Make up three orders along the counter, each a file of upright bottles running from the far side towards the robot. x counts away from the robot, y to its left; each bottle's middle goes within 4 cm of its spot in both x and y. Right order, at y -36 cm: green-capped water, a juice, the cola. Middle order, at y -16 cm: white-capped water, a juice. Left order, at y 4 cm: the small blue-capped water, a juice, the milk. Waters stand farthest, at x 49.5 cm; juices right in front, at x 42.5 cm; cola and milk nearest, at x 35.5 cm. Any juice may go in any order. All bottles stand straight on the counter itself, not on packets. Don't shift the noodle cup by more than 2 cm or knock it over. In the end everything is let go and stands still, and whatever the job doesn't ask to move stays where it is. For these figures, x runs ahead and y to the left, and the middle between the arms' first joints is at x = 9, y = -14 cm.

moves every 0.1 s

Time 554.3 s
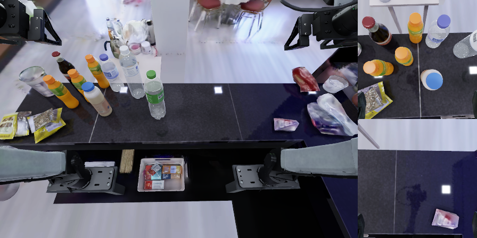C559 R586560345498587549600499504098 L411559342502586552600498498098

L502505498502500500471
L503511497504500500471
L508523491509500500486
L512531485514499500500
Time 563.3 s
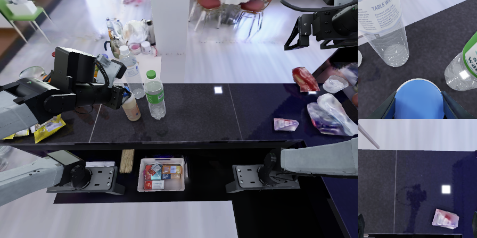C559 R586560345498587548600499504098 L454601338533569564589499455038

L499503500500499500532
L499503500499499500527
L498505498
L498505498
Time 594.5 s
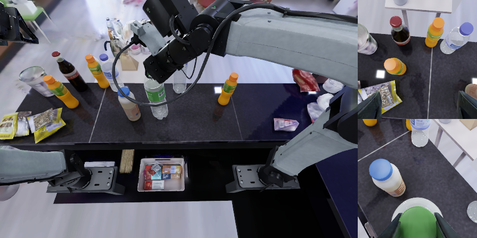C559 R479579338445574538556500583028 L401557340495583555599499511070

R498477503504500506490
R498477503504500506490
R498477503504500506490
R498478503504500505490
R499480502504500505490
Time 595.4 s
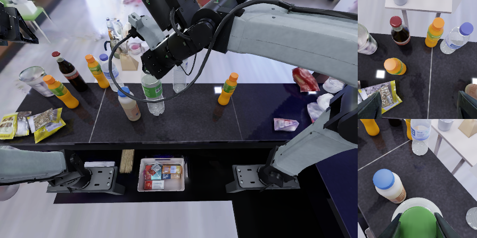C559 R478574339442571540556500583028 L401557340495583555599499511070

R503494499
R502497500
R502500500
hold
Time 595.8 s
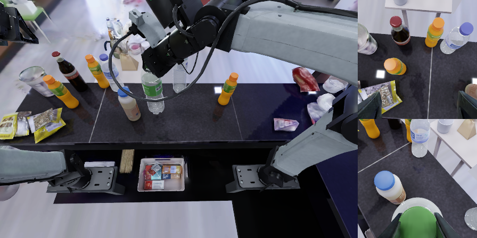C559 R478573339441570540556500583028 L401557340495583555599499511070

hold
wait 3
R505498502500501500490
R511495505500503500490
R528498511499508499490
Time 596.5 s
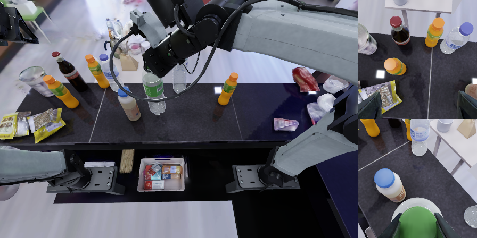C559 R480572339442571540557500582028 L401557340495583555599499511070

R544502517498512498490
R562508526498518497490
R572519529496520496490
R573525532495521495490
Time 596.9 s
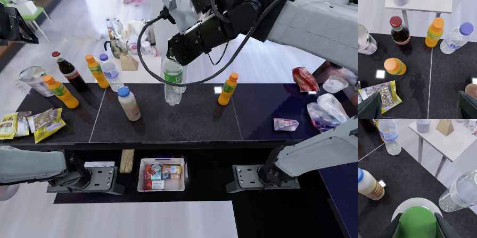C559 R496568346447569550568499574028 L401557340495583555599499511070

R571526533494521496490
R566523536495520497490
R564521537495519498490
R559514543496518499490
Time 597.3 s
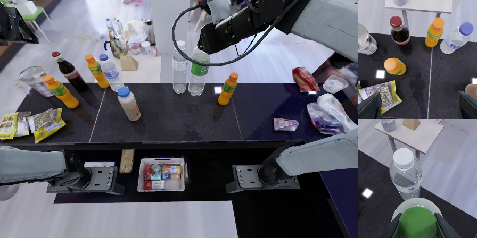C559 R522569361464569562586499552028 L401557340495583555599499511070

R556508547497517500490
R553507545498516500490
R551508543498515501490
R547525527496513500490
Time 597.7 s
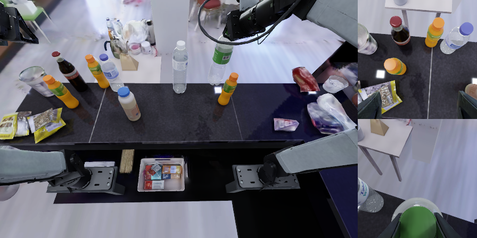C559 R541567373477569569594498534028 L401557340495583555599499511070

R545540514494512500490
R529554504492508500490
R518565494490504500490
R506545497494501501490
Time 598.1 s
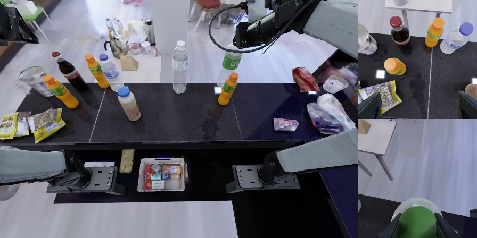C559 R553578376486571569597498522028 L401557340495583555599499511070

R501521501499500502490
R500508503
R500509501
R500515498497500501490
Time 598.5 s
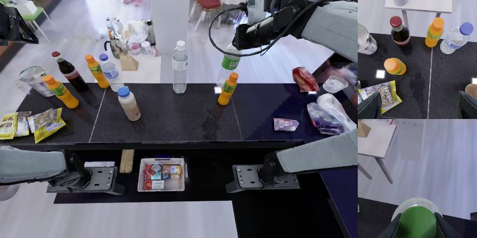C559 R553577377485568572597498522028 L401557340495583555599499511070

R500517498496500501490
R500517498496500501490
R500515498496500501490
R500511499497500501490
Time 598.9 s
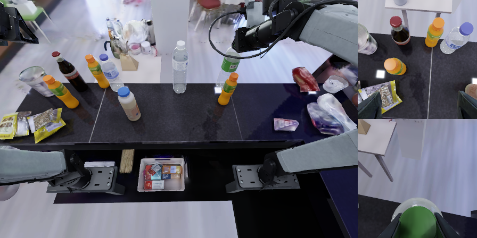C559 R553580377485569570597498522028 L401557340495583555599499511070

R500507500
R500505501
R500504501
R500503501
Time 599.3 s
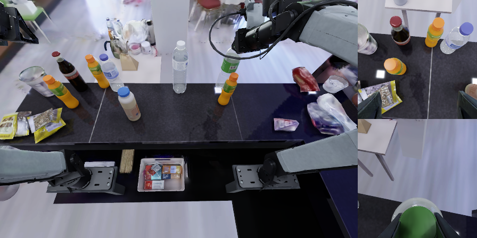C559 R553580377484570570597499523028 L401557340495583555599499511070

R500504501
R500506501 L497506500501498500492
R500508501 L495511500502497500492
R500509500 L489529500505492500500
R500508500 L486544497507488500500
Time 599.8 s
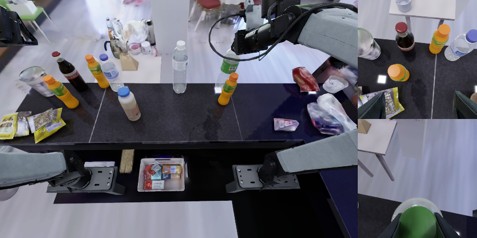C559 R553582377484570570597499522028 L398561342491579561599500514062

R500506500499500500533 L482560494509484500500
R500504501499500500533 L479568493510480501500
R501499494499500500525 L479569491508480500500
R503498485496500499500 L480565491506481500500
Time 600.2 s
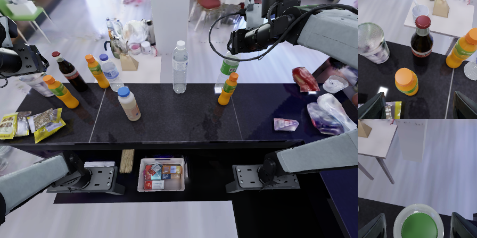C559 R553581378484568572597499522059 L392578343479569569596500529062

R508488474496501499500 L485549491504485499500
R513482466496501499500 L490537491501488499500
R530478465495506499500 L494521493501492499500
R544478466493510499500 L497513494500495499500
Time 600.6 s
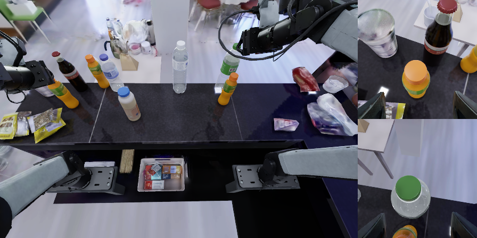C559 R558576368486570570598500520059 L387589342470566569592499540062

R557478467491514498511 L499509495500497499500
R562479465490515498511 L500508496
R564478463490515499506 L500508496
R563477462490514499500 L500509495
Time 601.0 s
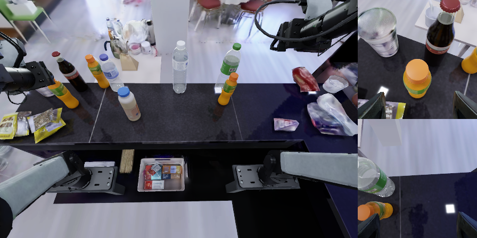C559 R584566354503578563600501494070 L387590341469566569591499542062

R556480465491511499500 L500506496
R548483470491508500500 L500504498
R533492479491504500500
R521499488492500501500
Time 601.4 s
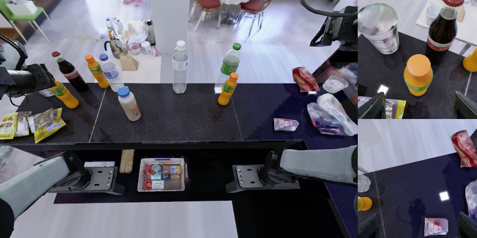C559 R601558344513581558598500479070 L387592340469566568590499543062

R508506495493497501500
R501508498494496501500
R497509499494496501500
R498509499494497501500
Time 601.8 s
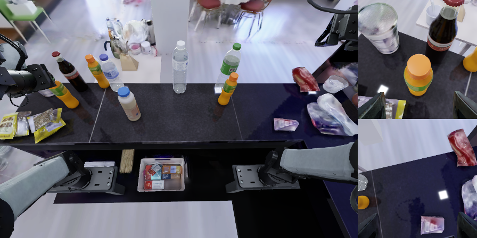C559 R602558344513581557598499479070 L387592340469566568590499543062

R498509499494497501500
R498509499494497502500
R498507499496498501500
R499504500
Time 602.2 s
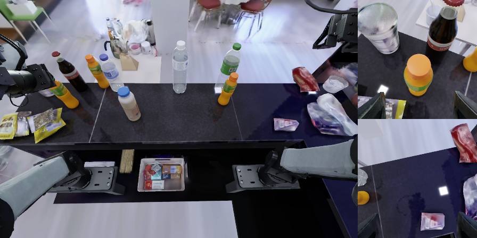C559 R602559344511583554598500481070 L387592340469566568590499543062

R499501499
hold
hold
hold
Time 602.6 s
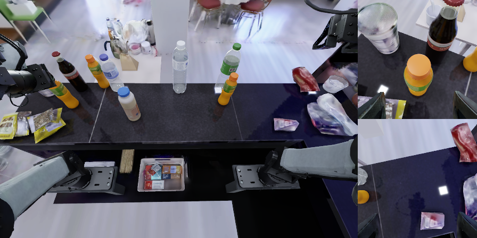C559 R602560343511584554598500481070 L387592340469566568590499543062

hold
L499502503
L498504506499500500500
L495513513497500499500
L491521518495500498500
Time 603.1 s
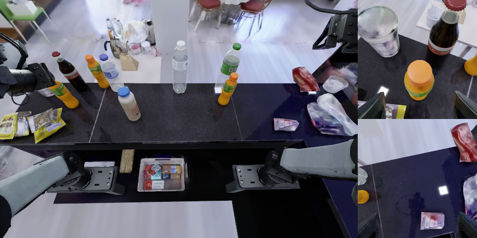C559 R602560343511584554598500481070 L386592342468565569590499543062

L490525521495500498500
L490524522496500498500
L493519517497500499500
L495515511497500499500
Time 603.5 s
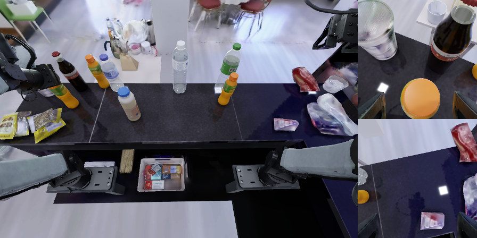C559 R602560343511584554598500481070 L382600349469569566590499543062

L497508506
L499505503
L499503502
L500502501
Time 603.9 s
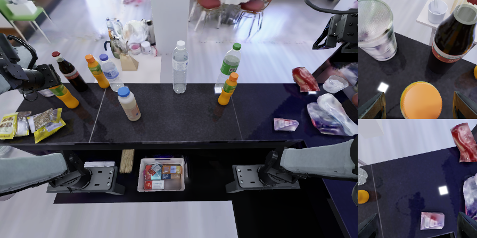C559 R602560343511584554598500481070 L382601350469569566590499543062

L500503502499500499460
L500502502499500499460
L500502501499500499460
L500501501499500500470
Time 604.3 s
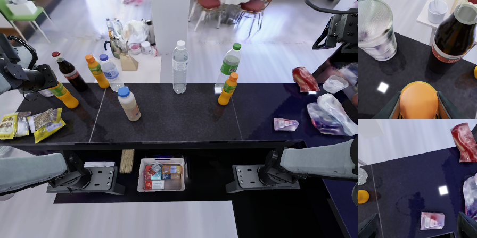C559 R602560343511584554598500481070 L382601350469569566590499543031

L500501501499500500470
L500501501499500500470
L498491503501500500490
L497481506502500501490
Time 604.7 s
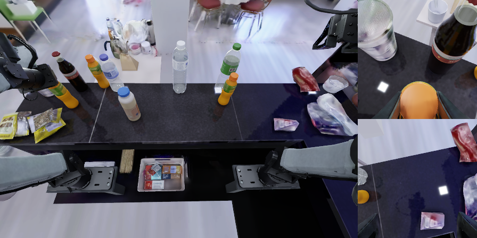C559 R602560343511584554598500481070 L382601351470570565590499544031

L497468506503500502490
L497456506505500503490
L498460505506500503490
L499466504506501502490
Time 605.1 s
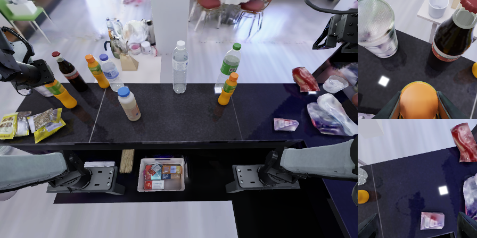C559 R602560343511584554598500481070 L382598350471573561590499544031

L500474502505501502490
L499476504506501503490
L497472507508501504490
L497472507508501504490
L497472507508501504490
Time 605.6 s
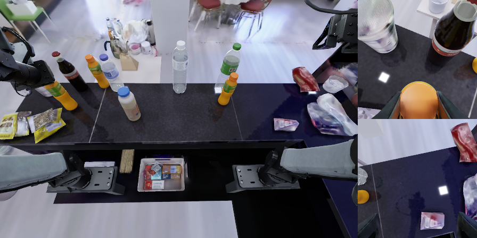C559 R602560343511584554598500481070 L382598349472575560590499544031

L497472507508501504490
L498476506507501503490
L500482504506501502490
L500490502504500501490
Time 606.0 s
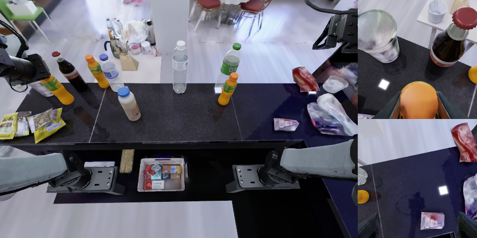C559 R602560343511584554598500481070 L382593350470571564590499544031

L500496501
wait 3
L507497501500502500490
L513493502500504500490
L532488503500508500490
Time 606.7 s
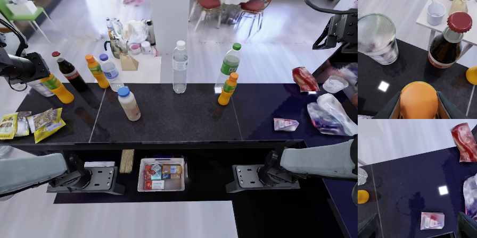C559 R602560343511584554598500481070 L384591351471570565591499542031

L550485505500512500490
L566494504499514500490
L572504503498514500490
L573506503498512500490
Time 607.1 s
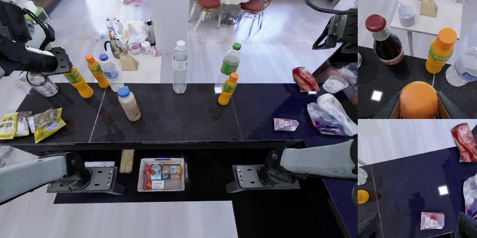C559 R602560343511584554598500481070 L408587354486569571598499520031

L572506503498510500490
L570506502498509500490
L569505504498509501490
L569506506498508502490
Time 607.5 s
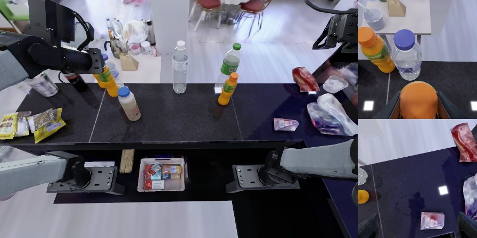C559 R602560343511584554598500481070 L436586356502568573600498500031

L569507507498508502490
L569506504498509502490
L570504502499509502490
L572503498500510502490
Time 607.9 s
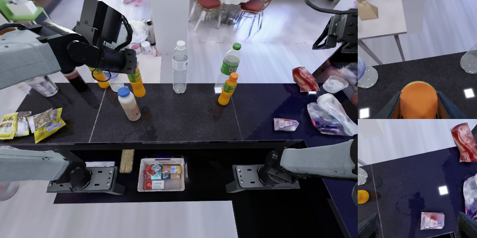C559 R602560343511584554598500481070 L463586357514570570598498482031

L572503495500510502490
L572507497500510503490
L572510500500511503490
L566518504500510503490
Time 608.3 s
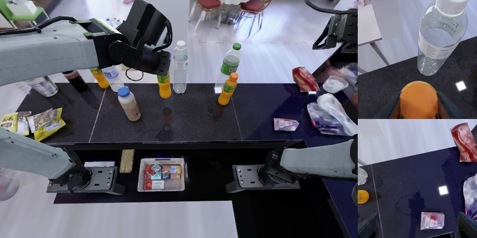C559 R602560343511584554598500481070 L486586356526569568594497467031

L560525506500509503490
L537539503499506505490
L518551498497504507490
L506542498498502506490
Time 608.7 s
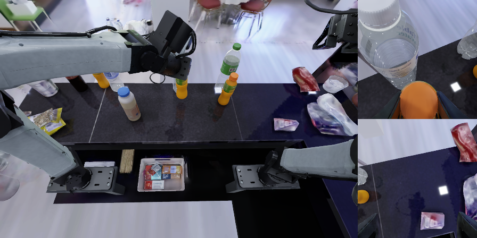C559 R602560343511584554598500481070 L503592359533567567591495460031

L501535497498501506490
L499530495497501507490
L497527494497501507490
L496527494497501507490
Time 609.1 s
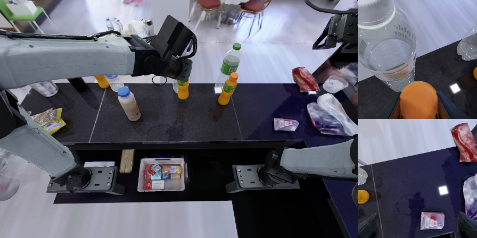C559 R602560343511584554598500481070 L504593360534566567591495459031

L496527494497501507490
L496528493497501507490
L495528493497501508490
L496524494497501507490
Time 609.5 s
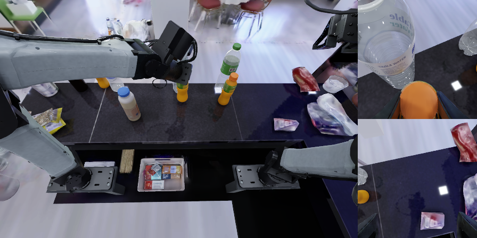C559 R602560343511584554598500481070 L504598358532568566591497458031

L497514497498500505490
L497505499
L497500500
L498500501
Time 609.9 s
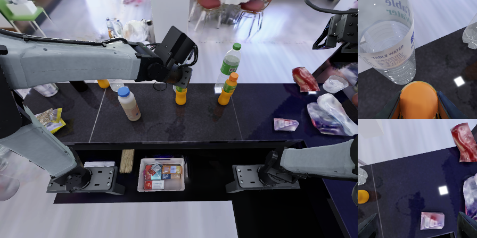C559 R602560343511584554598500481070 L504600358531570565591499458031

L498500500
hold
hold
hold
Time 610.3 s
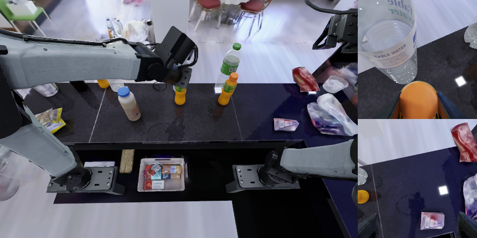C559 R602560343511584554598500481070 L503600358530570565591500459031

hold
L500501500
L500504500
L500505500
L500504500
L501503500500500499532
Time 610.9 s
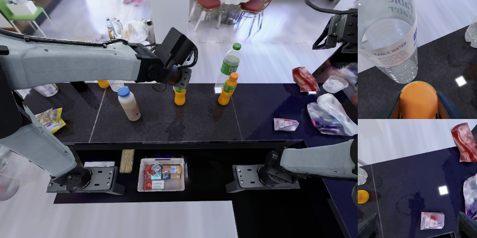C559 R602560343511584554598500481070 L503601358530570565591500459031

L501503500500500500532
L500503500500500500525
L500504499
L500505499
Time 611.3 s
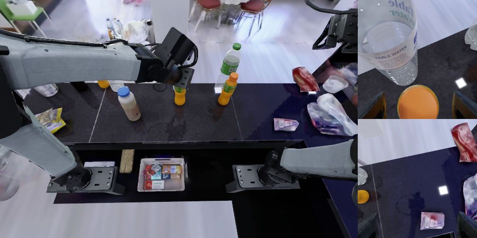C559 R602560343511584554598500481070 L503600358530569566591500459061

L500505499
L498499494
L496492489
L490481483
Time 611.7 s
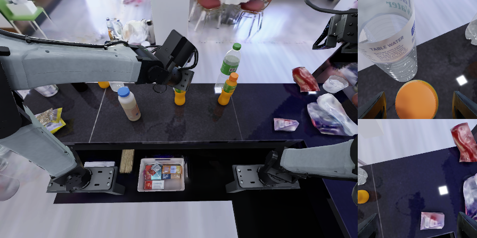C559 R602560343511584554598500481070 L503602356529571564591501458061

L484469479501498498500
L471462489503491496500
L460464499503485496500
L443475510502478497500
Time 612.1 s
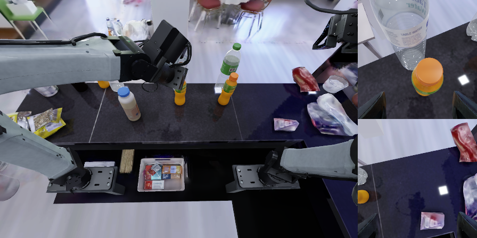C559 R602560343511584554598500481070 L497594351527571566592502461061

L432482517502473497500
L422485523503469497500
L421485523504468497500
L421485522504468497500
